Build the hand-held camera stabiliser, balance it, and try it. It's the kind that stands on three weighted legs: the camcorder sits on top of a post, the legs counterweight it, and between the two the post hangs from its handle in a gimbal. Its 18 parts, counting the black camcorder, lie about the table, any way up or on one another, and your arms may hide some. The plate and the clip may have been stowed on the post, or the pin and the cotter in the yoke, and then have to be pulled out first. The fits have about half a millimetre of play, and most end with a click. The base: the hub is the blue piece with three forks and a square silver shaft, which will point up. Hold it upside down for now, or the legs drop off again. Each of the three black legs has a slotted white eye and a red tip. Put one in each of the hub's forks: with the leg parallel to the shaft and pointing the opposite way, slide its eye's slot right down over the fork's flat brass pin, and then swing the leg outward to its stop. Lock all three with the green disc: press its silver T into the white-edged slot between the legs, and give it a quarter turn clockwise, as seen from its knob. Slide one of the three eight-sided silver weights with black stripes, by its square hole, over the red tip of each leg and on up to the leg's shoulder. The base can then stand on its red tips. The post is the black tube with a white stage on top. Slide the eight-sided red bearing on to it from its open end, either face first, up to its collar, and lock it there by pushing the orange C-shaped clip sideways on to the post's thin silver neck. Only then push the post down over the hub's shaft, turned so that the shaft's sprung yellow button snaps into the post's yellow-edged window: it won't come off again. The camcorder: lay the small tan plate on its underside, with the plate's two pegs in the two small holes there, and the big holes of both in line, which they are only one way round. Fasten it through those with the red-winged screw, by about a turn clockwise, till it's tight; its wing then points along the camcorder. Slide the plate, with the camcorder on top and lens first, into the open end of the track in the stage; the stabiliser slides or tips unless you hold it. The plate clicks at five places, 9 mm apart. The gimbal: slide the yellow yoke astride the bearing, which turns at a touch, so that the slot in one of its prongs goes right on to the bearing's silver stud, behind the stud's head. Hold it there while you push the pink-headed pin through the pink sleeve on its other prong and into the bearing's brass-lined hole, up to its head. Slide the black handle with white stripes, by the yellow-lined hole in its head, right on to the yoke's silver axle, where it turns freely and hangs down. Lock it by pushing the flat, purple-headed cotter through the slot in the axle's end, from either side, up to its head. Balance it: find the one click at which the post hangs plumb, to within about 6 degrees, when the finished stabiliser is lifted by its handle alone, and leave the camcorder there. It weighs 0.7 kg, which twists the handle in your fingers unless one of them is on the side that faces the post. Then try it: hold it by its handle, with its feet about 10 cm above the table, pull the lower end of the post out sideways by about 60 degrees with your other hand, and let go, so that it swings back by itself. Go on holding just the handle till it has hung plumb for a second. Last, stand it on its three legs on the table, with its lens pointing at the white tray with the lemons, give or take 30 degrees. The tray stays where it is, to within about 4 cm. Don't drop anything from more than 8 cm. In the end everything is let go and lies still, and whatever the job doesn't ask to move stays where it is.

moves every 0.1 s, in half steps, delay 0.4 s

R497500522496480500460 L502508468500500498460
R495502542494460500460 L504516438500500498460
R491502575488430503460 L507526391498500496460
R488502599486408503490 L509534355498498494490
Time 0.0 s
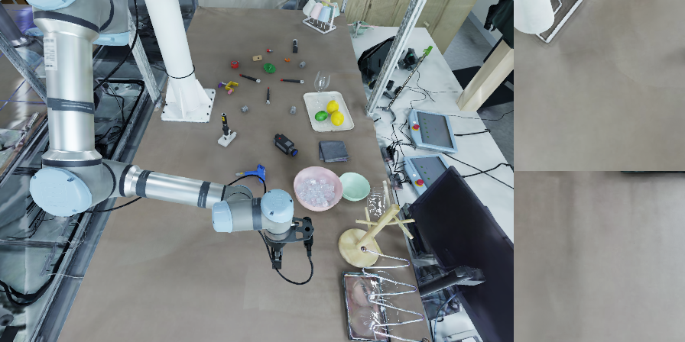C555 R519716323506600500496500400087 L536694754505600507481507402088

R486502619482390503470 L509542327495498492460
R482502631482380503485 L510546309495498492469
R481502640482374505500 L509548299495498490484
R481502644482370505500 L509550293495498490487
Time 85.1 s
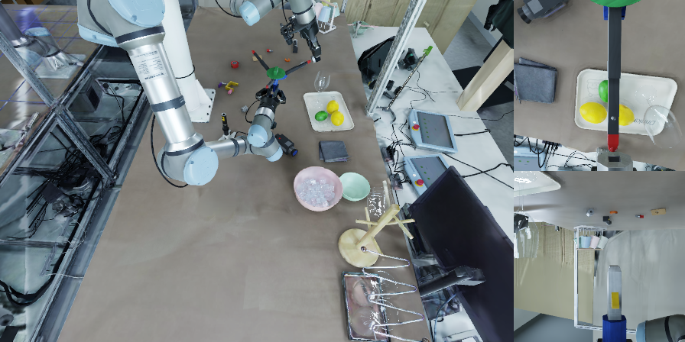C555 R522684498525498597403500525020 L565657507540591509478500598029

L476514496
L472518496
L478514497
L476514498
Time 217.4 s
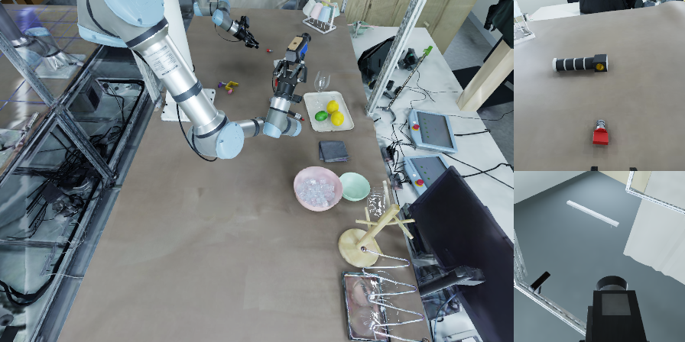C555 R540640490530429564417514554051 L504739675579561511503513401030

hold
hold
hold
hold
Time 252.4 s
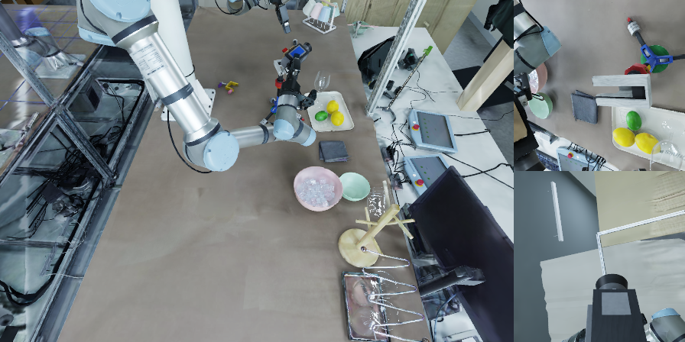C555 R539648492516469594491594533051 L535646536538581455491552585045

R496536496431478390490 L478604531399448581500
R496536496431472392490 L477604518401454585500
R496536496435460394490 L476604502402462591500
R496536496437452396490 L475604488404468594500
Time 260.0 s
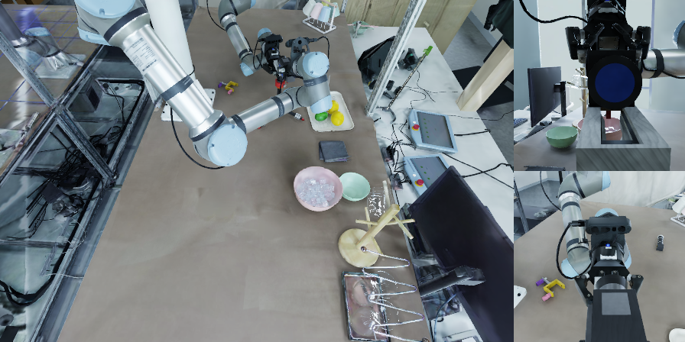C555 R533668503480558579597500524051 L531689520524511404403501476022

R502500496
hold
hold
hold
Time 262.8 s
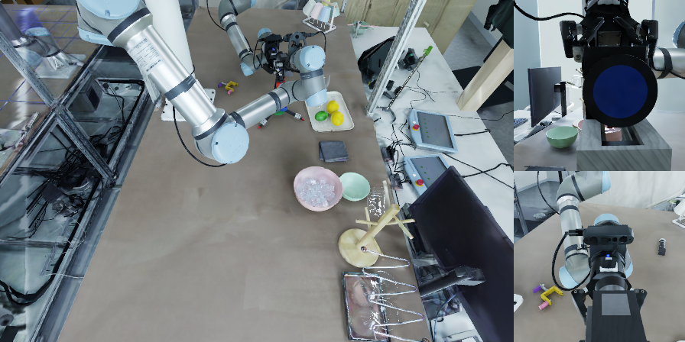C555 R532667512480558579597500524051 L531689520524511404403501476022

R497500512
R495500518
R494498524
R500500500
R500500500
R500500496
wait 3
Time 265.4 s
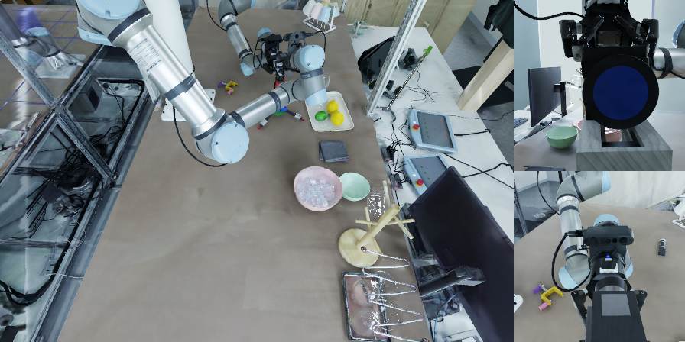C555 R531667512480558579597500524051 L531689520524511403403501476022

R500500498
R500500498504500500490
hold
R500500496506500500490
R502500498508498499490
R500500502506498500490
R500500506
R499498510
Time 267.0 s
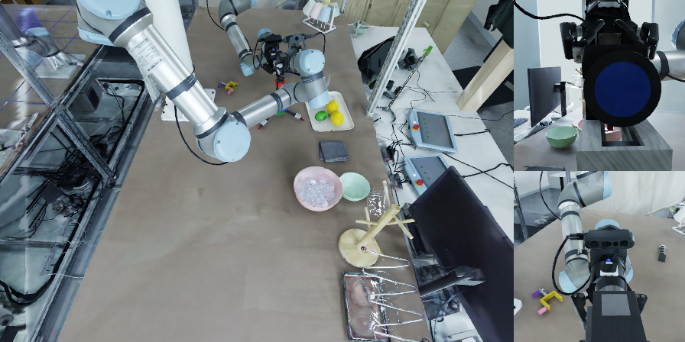C555 R531668513480555581597499525051 L531689520524511404403501476022

R494500524
R493500522
R493500520
R495500518
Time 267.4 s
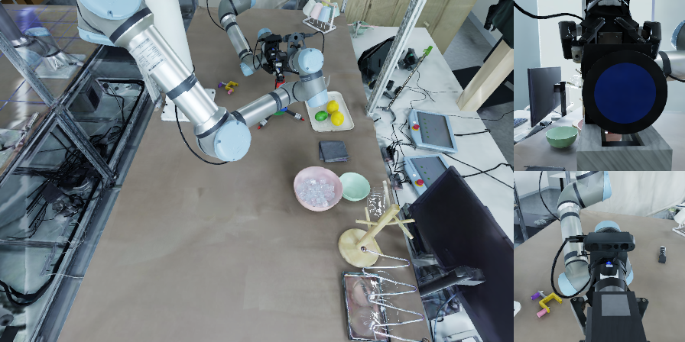C555 R530667515480554582597500524051 L531689520524511403403501476022

R495500516
R497500512
R497500510
R497500508
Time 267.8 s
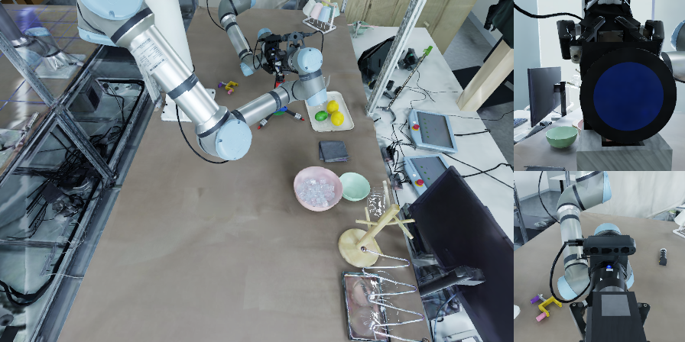C555 R530668517480554582597500524051 L531689520524511403403501476022

R499500508
R499500508
R498500506
R498500506
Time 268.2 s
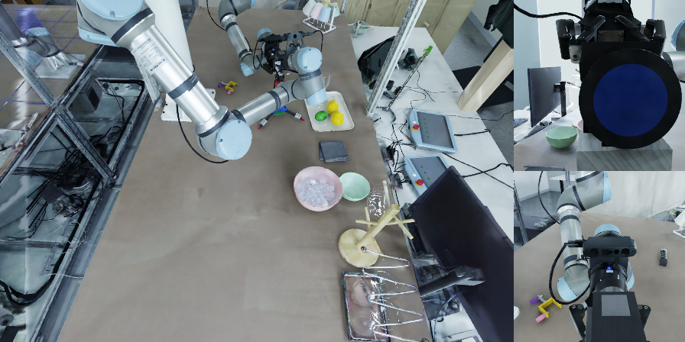C555 R530668518480554582597500524051 L531689520524511403403501476022

R498500506
R498500504
R498498506
R496498506
R497498508
R497498508
R497498508
R497498508
R496498506
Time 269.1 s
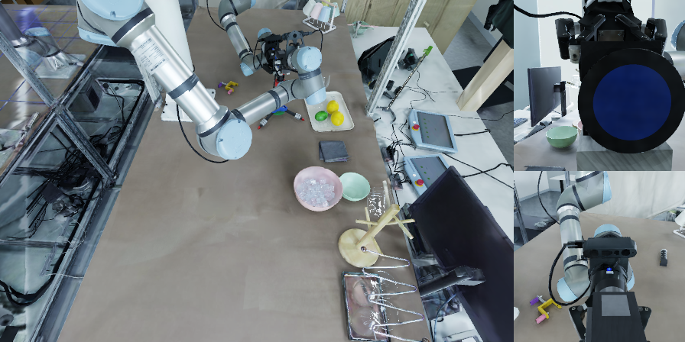C555 R530668519480554582597500524051 L531689520524511404403501476022

R496498504
R496498504
R498498502
hold
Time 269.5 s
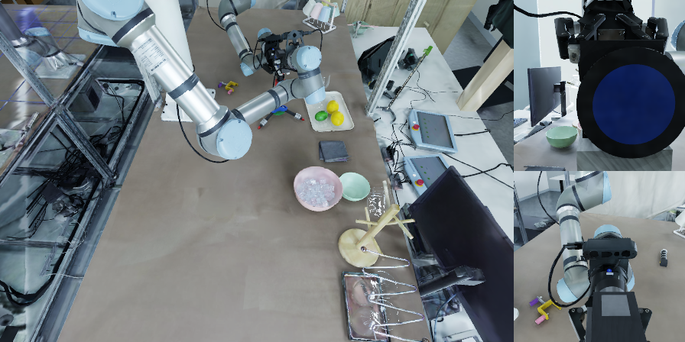C555 R529667520480554582597500524051 L531689520524511403403501476022

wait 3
L500500500500500500523
L500500500500500500523
L500500500500500500523
L500500500500500500523
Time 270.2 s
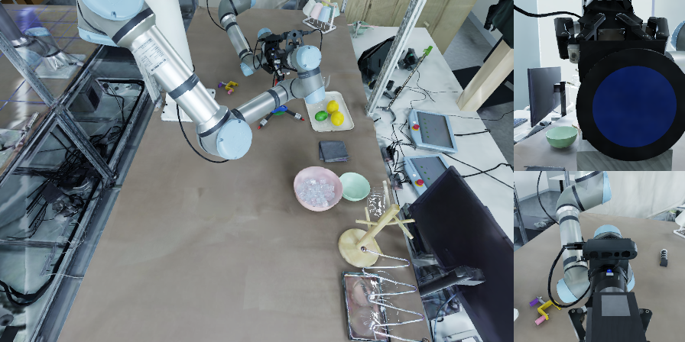C555 R529667520480554582597500524051 L531689520524511403403501476022

L500500500500500500523
L500500500500500500509
hold
hold
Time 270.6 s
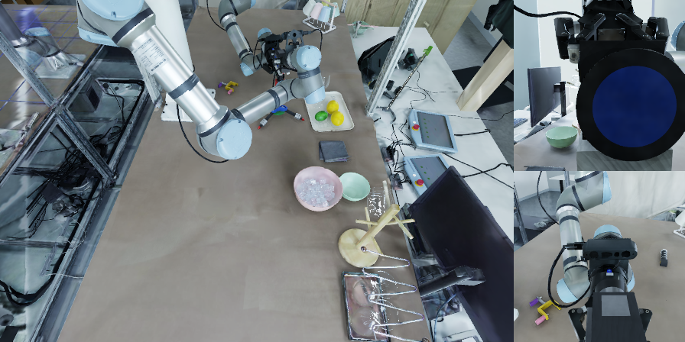C555 R529667520479554582597500524051 L531689520524511404403501476036

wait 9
L495498520
L491496541
L482492569
L476490594502498502500
L457502605511494509485
L441514610519488515485
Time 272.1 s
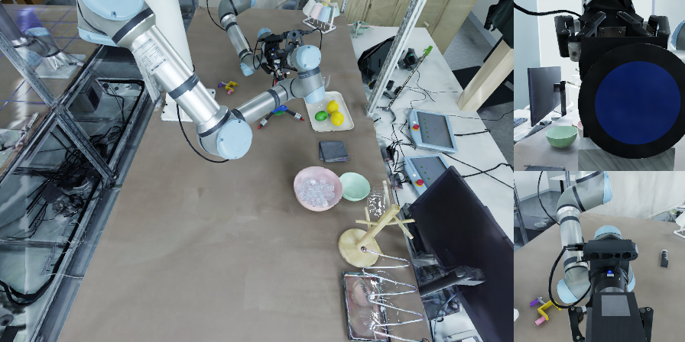C555 R529667520479554582597500525051 L531689521524511404403501476045

R500492500 L415534608532480526485
R498484500 L392552603542474535490
R492476497500508500490 L372568602553466545491
R486472495500516500490 L358578601561462550500
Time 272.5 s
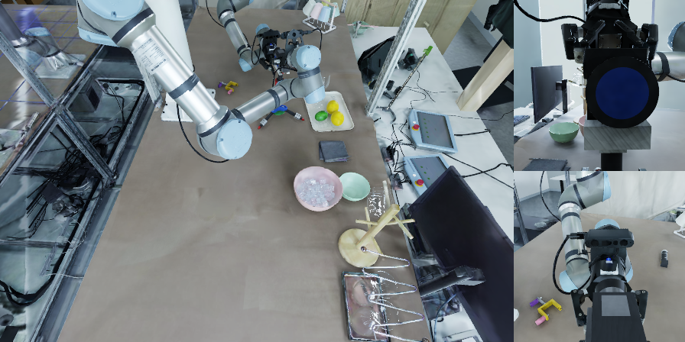C555 R529667520479554582597500525051 L527689532525514404403500475045

R469478486500534500490 L350584604566460554500
R455484479500550500490 L344586606568458554500
R440492474500562500490 L343586608570458554500
R434496468500570500490 L343586610570458554500
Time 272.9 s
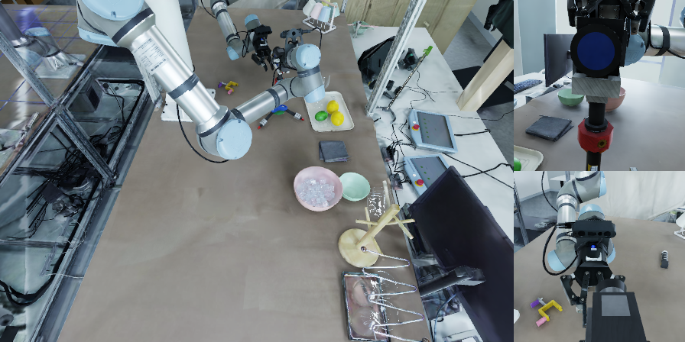C555 R528665520480554582597500523051 L514696544532536412408491463030

R430498464500574500490 L343586612570458554500
R429498460500576500490 L343584614568458554500
R427498459500576500490 L343584616568458554500
R427496459500576500490 L341584616568458554500
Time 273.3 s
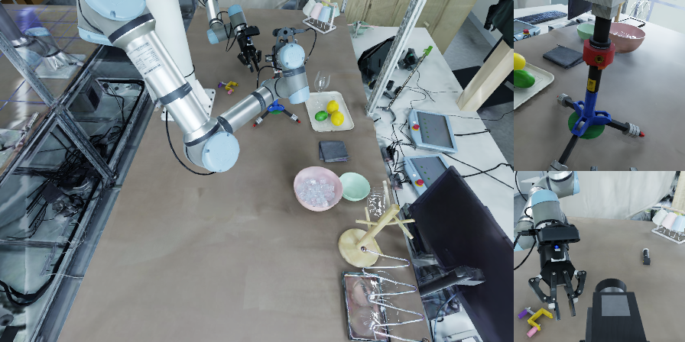C555 R523664518498553585600500502051 L496707556533566433419484444030

R427496457500576500490 L343582616567460552500
R427496457500576500490 L345580614567460552500
R427496457500576500490 L358568601561464546500
R427496455500576498490 L372560590555466543500
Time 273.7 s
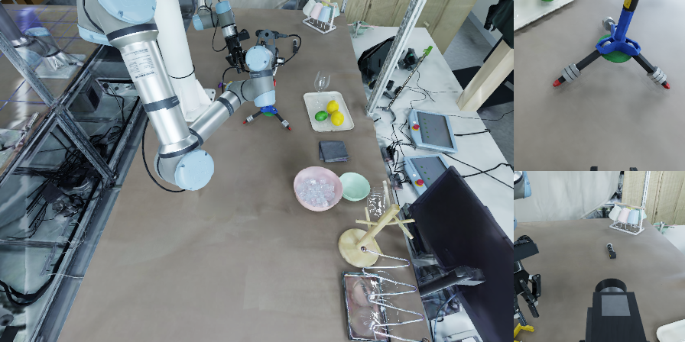C555 R514664514525553581596500471051 L477717570525588460434485426030

R433498458500568498490 L408540564538476530500
R441500462500560498490 L439526542525484520500
R458508471500542498490 L465512522513490511500
R473514480500528498490 L481506511506496506500
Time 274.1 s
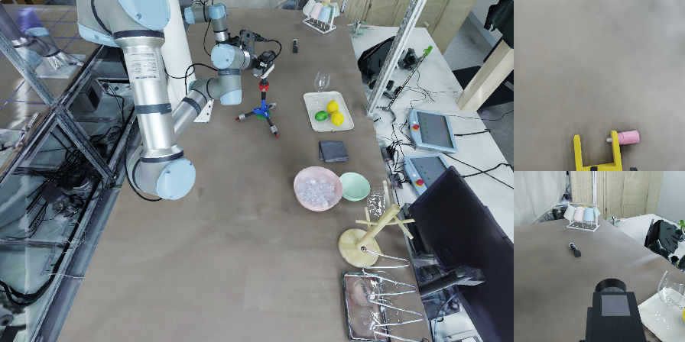C555 R505664509549553569582500442051 L459727583509599489449495414030

R485518489500516500490 L490502505
R492520495500508500490 L494502500
R496516496
R498512498
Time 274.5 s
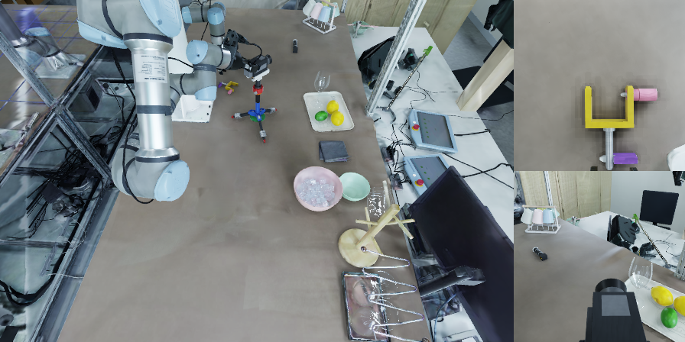C555 R499665505564553556566500425051 L452730588501600499455500410030

R500510500
R500506500
hold
R500502500500500500515
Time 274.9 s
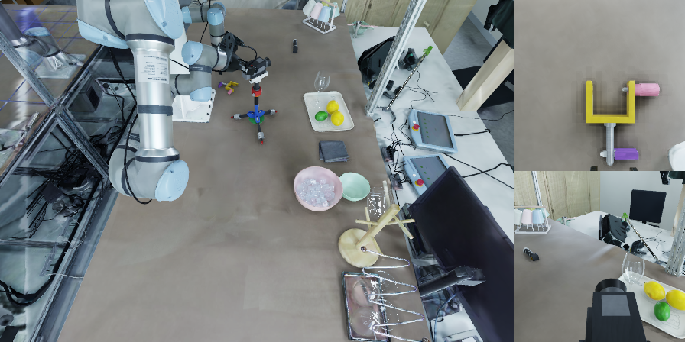C555 R498667504566553554564500423051 L451730588501600500456500410030

R500502500500500500515
R500502500498500500515
R500502500498500500515
R500502500500500500515
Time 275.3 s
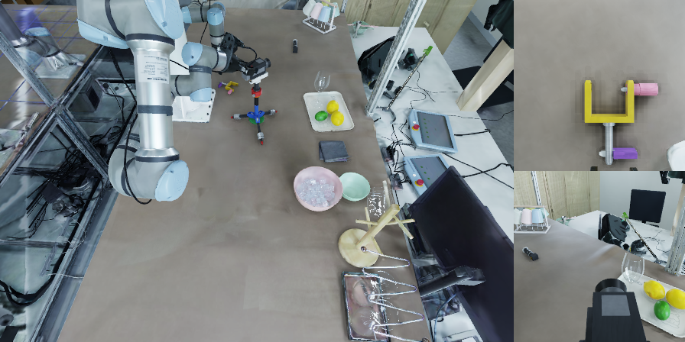C555 R498667504566553554564500423051 L451730588501600500456500410030

hold
hold
hold
hold
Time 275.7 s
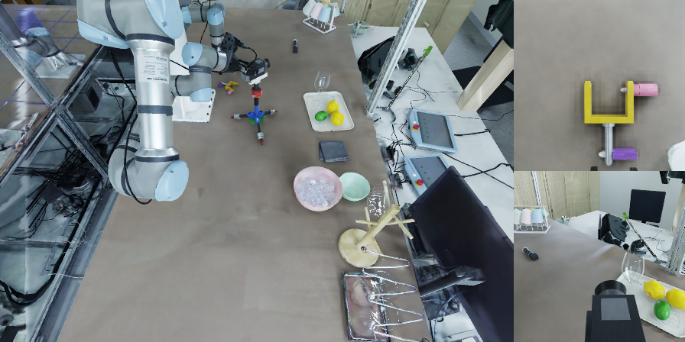C555 R498667504566553554564500423066 L451730588501600500455500410030

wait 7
R485488487 L504526498
R470476476 L508554495
R449456459 L512576495
R433438448502502502500 L514590493
R435420452515512513500 L512586493
R441406460528520524500 L508580493
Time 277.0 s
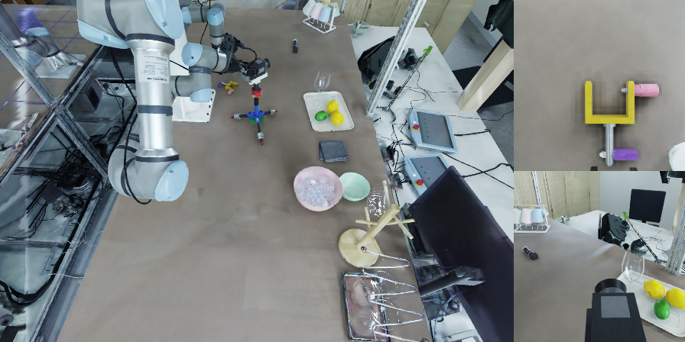C555 R497667503566553554564500423066 L452732588501600500456500410030

R465402482547532539500 L504572496
R484404501561542552500 L502564498
R501410518574552563500 L500546498
R514414531583556573500 L500530498
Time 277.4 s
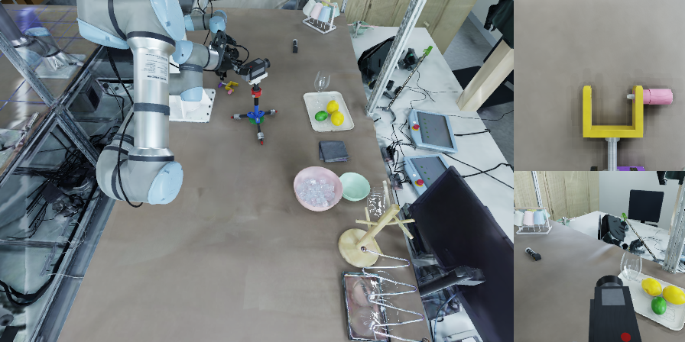C555 R489660498566553554562504421066 L453742588501600500456501410030

R520420537587560579500 L500518496
R523424539587562581500 L498508496
R521430539587562583500 L498504496
R518434537588564585500
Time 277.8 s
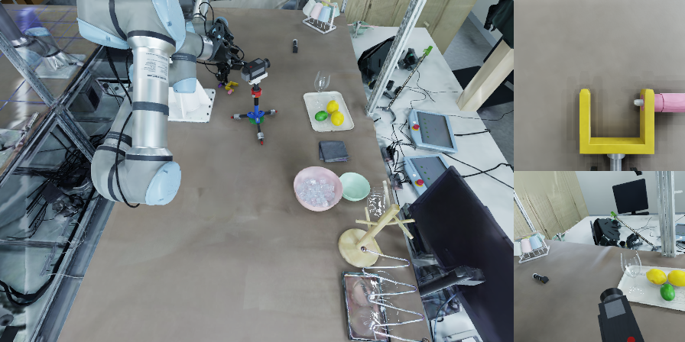C555 R488648498564553556542538417066 L454749588501600500456501410030

R518440535586564587466
R516446533586564589466
R516452531584562589466
R514460529584562591490
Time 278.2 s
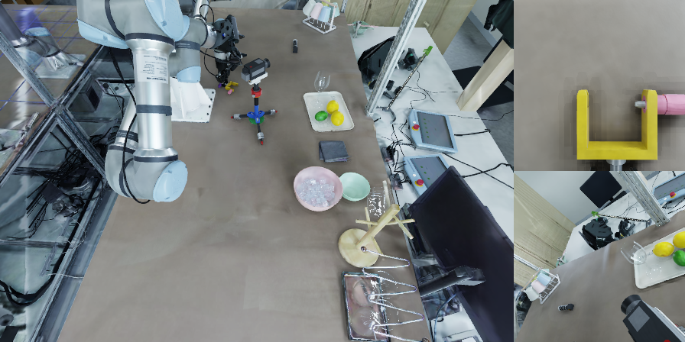C555 R490640503561552560503574433066 L454751587501600500455500410030

R516470529582562591478
R514476529582562593493
R514484529580562593500
R514492529578562595500
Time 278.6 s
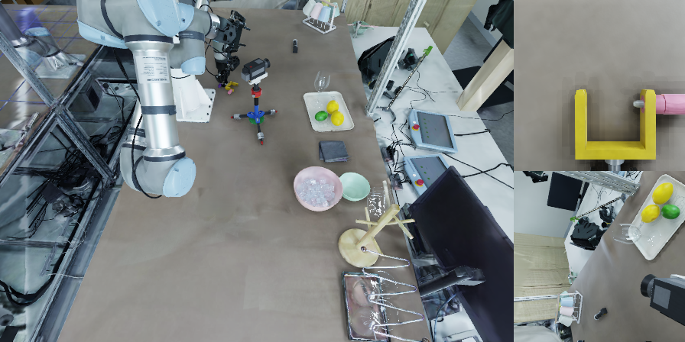C555 R492633507557552563459585468039 L453751587501600500455500410030

R514498527576562595500
R514504527576562597500
R514512527576562597500
R512520527575560599500
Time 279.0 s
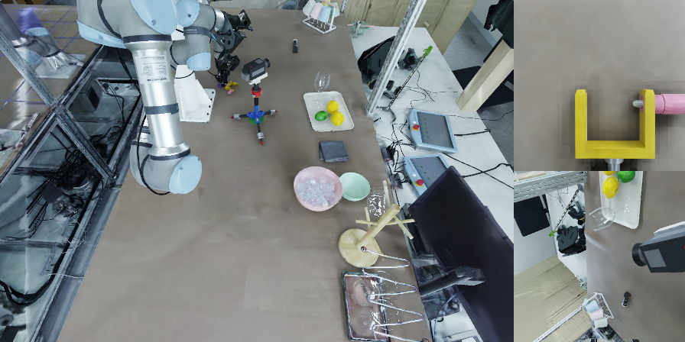C555 R494631511554552566425566510032 L453750587501600500455500410030

R512528525573560600500
R512534525571558600500
R509540521562552590500
R509544519555548583500
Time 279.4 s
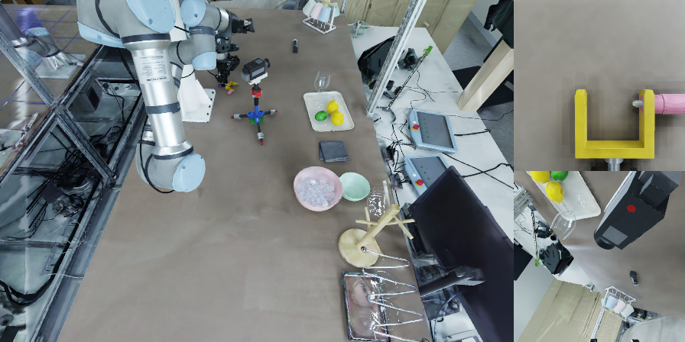C555 R495632514551551569414523546032 L453750587501600500455500410030

R505534514540534560500
R505524508527522538500
R502514504513512521500
R502506502507506510500
